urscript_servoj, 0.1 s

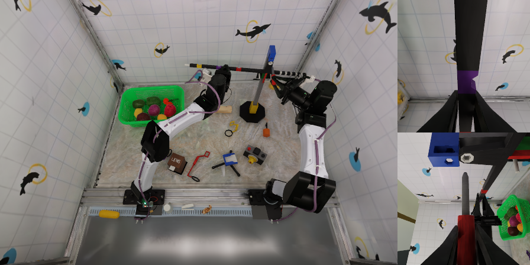R joints -18 70 63 7 -58 92, 369 -273 402, 77 64 0, 0 0 -100, 16. L joints -47 124 111 13 -31 -89, 500 -96 351, 96 -27 2, -2 0 100, 14. Camera -177 1 945, 50 4 -87, 1 -100 -4
servoj([-0.3101, 1.2200, 1.1082, 0.1289, -1.0182, 1.5974]) # right
rq_move(212) # right
servoj([-0.8257, 2.1555, 1.9409, 0.2243, -0.5364, -1.5597]) # left
rq_move(219) # left

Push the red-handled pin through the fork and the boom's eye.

rq_move(255) # right
servoj([-0.8391, 2.1532, 1.8946, 0.2406, -0.5497, -1.5584]) # left
rq_move(255) # left
